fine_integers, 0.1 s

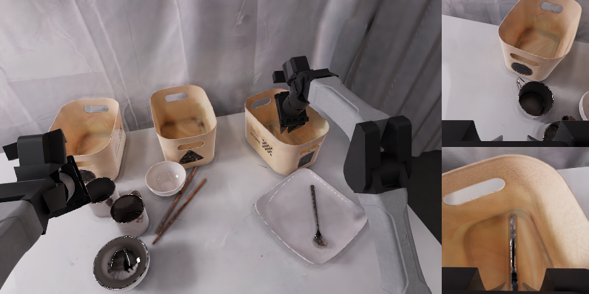R 567 -310 89, 52 -6 -85, -13 -99 -1, 21. L 402 272 171, 71 18 -68, 24 -97 0, 32. Camera -24 63 703, 67 -19 -72, -27 -96 0
56661,-31046,8891,29917,-2036,8427,2087,40215,27243,17133,-27704,-3409,-12096,3200

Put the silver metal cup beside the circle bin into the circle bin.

55874,-32326,13863,29067,-2844,9809,2117,42574,26689,15194,-27010,-4932,-12130,3171
